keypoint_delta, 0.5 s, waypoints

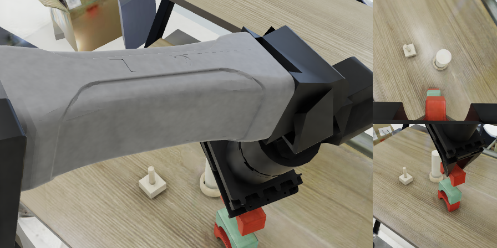R 68 508 303, -17 89 42, 92 -1 39, 26. Camera 621, 0 76 65, 100 0 0

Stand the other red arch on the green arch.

R501517499500496505487498500
